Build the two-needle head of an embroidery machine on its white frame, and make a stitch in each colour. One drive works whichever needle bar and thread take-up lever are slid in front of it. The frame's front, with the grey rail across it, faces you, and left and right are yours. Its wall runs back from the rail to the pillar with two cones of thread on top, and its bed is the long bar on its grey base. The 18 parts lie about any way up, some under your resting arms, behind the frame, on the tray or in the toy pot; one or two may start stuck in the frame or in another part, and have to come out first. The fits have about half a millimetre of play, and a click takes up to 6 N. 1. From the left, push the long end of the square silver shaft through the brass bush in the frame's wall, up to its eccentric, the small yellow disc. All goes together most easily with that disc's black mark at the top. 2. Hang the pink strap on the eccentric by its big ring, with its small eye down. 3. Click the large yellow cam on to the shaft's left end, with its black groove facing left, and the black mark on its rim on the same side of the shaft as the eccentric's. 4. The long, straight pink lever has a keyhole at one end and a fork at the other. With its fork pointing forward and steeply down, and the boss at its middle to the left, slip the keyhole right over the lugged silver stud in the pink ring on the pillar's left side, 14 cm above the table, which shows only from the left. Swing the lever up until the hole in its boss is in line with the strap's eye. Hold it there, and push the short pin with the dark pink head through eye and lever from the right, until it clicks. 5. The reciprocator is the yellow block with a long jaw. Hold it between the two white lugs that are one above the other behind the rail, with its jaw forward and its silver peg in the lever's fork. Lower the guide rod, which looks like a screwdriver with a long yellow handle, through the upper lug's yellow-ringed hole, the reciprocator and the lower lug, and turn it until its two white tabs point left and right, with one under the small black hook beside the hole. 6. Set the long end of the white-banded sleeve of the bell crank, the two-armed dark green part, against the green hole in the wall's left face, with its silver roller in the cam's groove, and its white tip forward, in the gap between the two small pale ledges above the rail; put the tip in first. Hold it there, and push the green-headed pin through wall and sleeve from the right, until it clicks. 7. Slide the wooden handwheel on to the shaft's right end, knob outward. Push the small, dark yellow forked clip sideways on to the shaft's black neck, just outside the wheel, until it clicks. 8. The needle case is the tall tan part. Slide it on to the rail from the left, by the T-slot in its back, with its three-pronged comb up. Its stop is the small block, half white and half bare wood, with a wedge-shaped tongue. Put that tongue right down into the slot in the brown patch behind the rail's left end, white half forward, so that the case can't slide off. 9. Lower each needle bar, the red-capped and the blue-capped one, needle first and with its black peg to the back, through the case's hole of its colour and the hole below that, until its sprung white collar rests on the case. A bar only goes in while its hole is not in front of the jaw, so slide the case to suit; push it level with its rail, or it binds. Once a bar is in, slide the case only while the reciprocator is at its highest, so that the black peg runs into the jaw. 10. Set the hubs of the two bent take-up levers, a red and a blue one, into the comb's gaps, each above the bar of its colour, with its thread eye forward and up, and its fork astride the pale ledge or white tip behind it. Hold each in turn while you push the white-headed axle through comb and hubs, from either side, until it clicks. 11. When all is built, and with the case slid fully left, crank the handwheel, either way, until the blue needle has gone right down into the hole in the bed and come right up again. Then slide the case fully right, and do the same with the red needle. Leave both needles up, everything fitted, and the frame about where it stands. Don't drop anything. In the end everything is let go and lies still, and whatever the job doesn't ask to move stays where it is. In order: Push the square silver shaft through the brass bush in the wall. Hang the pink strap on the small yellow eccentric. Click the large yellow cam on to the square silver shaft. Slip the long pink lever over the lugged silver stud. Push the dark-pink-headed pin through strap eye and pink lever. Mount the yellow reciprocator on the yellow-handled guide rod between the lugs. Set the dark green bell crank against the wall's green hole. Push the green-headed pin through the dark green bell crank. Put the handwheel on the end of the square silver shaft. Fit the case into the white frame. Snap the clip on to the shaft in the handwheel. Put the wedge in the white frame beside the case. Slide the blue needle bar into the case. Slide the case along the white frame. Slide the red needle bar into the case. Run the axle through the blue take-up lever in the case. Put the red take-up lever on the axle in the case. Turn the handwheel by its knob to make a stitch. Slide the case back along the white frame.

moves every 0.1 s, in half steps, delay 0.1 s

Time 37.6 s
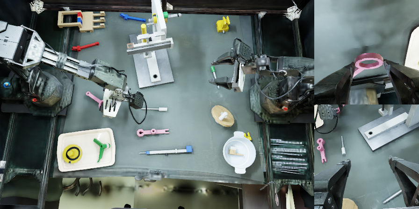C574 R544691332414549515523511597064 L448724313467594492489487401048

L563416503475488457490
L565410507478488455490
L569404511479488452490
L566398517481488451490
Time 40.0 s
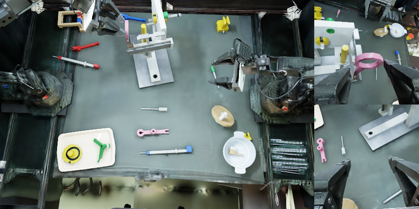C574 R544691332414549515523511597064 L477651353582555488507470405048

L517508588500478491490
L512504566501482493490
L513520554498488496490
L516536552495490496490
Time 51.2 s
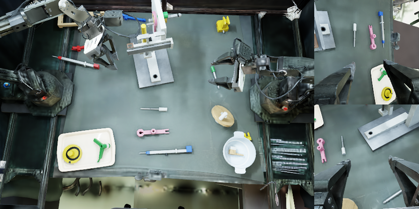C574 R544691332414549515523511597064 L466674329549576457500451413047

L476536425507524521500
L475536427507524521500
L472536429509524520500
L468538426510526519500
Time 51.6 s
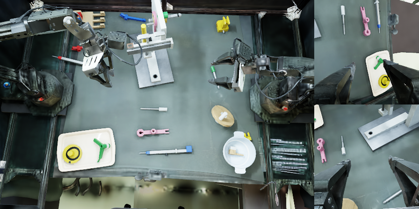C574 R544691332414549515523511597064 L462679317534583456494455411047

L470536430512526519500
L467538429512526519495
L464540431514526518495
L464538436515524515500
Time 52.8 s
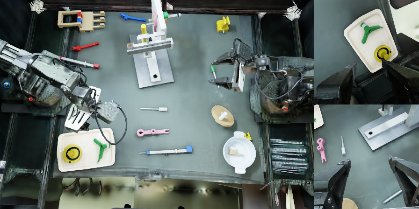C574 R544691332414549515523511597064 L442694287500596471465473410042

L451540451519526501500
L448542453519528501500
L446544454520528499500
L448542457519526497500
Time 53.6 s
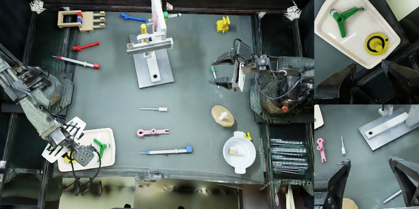C574 R544691332414549515523511597064 L424707271496600492439491421042

L474532485508514498500
L480536488507510496500
L476536488509512495500
L477532490507512496500
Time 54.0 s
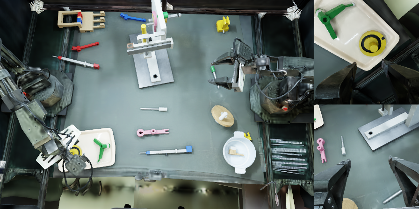C574 R544691332414549515523511597064 L419712268497600496433495426042

L480528492505510497500
L486524494505508497500
L486522496506508499500
L486522496506508499500
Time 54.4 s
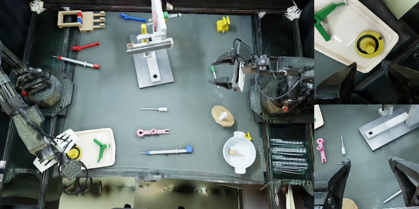C574 R544691332414549515523511597064 L417715266498600498430497429042

L488522495505508497500
L488520495505506497500
L489516497504506498500
L493512499
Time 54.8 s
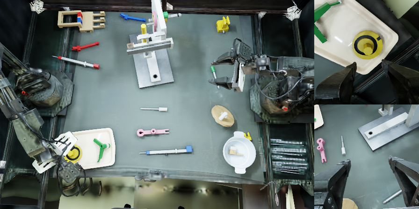C574 R544691332414549515523511597064 L415717266499600500428499431042

L496508500
L496506500
L496506500
L497506499
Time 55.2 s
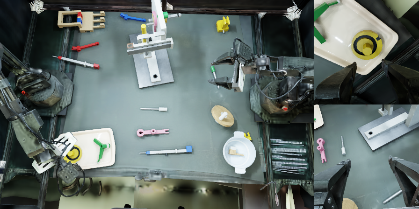C574 R544691332414549515523511597064 L415718266499600500427499431042

hold
hold
hold
hold
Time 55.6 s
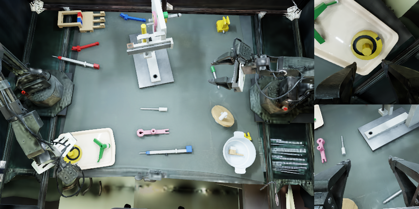C574 R544691332414549515523511597064 L415719266500600501427500432042

hold
L500520500500508500500
L501538502500516500500
L500534500500514500500
L500530500500512500500
L500528500498514501500
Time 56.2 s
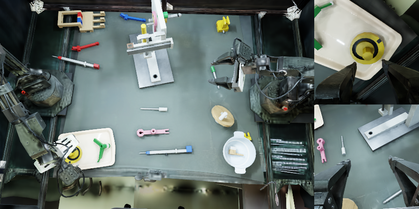C574 R544691332414549515523511597064 L415724266500600501422500437042

L501526502498512501500
L501524502500506500500
L503520501
L501518502500502500500
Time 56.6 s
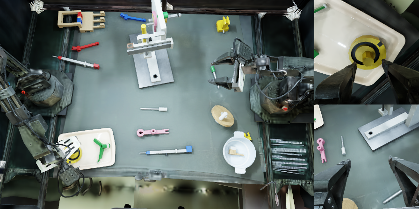C574 R544691332414549515523511597064 L415729266500600501419500441042

L500516500
L500516500
L500516500
L500510500500502500460
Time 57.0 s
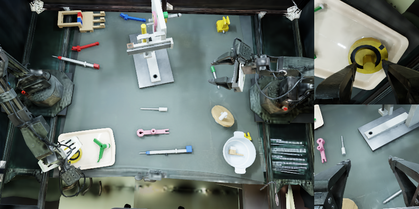C574 R544691332414549515523511597064 L415731266500600500419500441042

L500504500500502500460
L500502500500502500474
L501502502500502500481
L500502500500502500481
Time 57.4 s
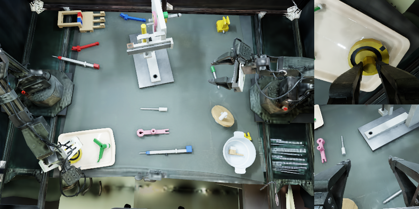C574 R544691332414549515523511597064 L415732266500600500419500441020

L501502502500502500481
hold
hold
hold
hold
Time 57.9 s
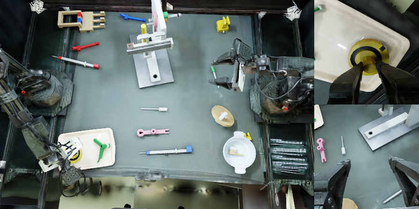C574 R544691332414549515523511597064 L415732266500600500419500442020

L506482499497498499490
L510464497495496498490
L536450490485486492490
L560446482476476485490
L582444479470468482490
L585444482469468480490
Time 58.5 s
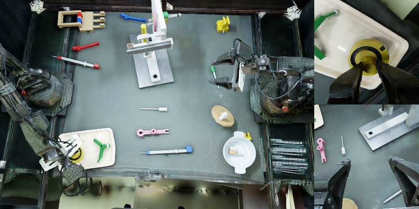C574 R544691332414549515523511597064 L421725265506599492424499435020

L589442489469466480490
L588440492469466480490
L591440501471466479490
L590440507470466477490
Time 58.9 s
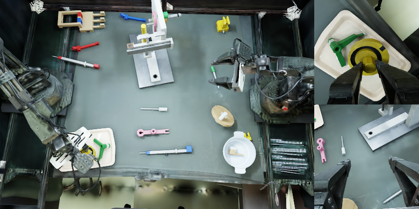C574 R544691332414549515523511597064 L435717265519596478437495422020

L591438513472466477490
L590440520473466478490
L588440530474466477490
L587440536474466477490
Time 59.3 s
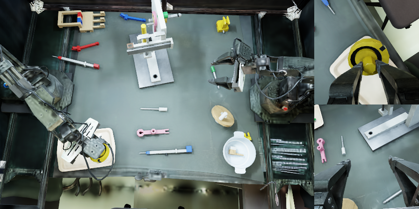C574 R544691332414549515523511597064 L449708268536588469452489413020

L584438544474466477490
L582438547474466477490
L579436555476464476490
L577436559478466475490
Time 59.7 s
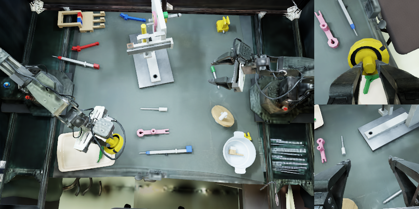C574 R544691332414549515523511597064 L461700274551579466466483408020

L570438560479468477490
L564442561482470478490
L550454553483476482490
L547454554485478481490
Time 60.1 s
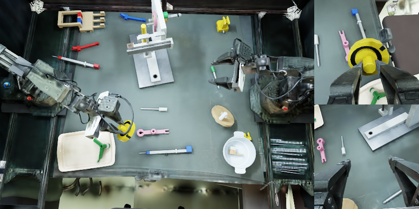C574 R544691332414549515523511597064 L472691285567567469481475405020

L547450559485476481490
L543452556486476482490
L539452561488476481490
L539450565487476480490
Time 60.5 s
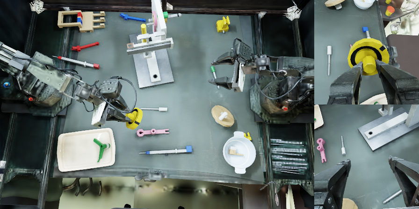C574 R544691332414549515523511597064 L478685293576559473490470405020

L536452564488478481490
L534452568487478480490
L531448572489476479490
L528448569489478479490
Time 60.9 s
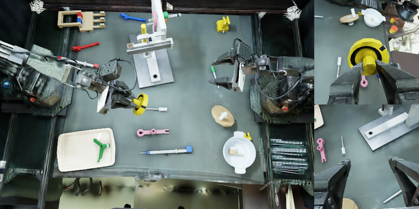C574 R544691332414549515523511597064 L483679304585549480498464407020

L525442582490476476490
L525432595487472471490
L521424609488468468490
L514424612487468466490
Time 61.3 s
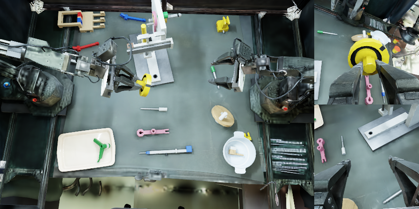C574 R544691332414549515523511597064 L487668320594534491507457410020

L507434603491472471490
L501440592492474472490
L498446582492478477490
L494450582494478476490
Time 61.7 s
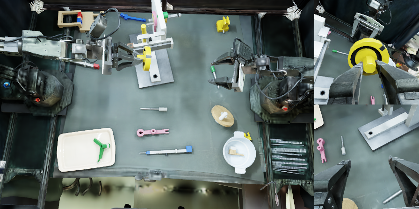C574 R544691332414549515523511597064 L488659335598519505514450414020

L491452586495478478490
L491460573497482481490
L487464575500482482490
L482466577499482480490
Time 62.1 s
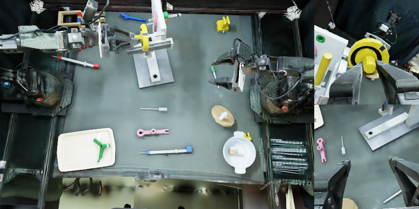C574 R544691332414549515523511597064 L486654346598510514517447417020

L481470580500480482490
L479476584501480484490
L479484584501480484490
L475490590500480487490
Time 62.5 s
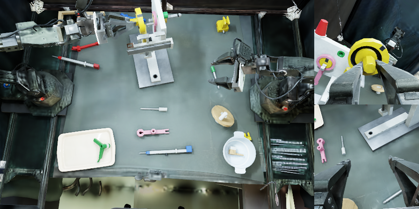C574 R544691332414549515523511597064 L483651359597500525521445419020

L476504587499482489490
L478518586498484492490
L480524581499484494490
L490542566495492496490
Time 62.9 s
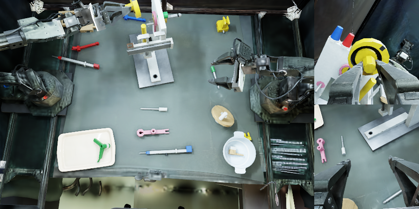C574 R544691332414549515523511597064 L478654375593495536527442423020

L499558550492500498490
L505566540491504500490
L512564519487510500490
L516556501486514499490
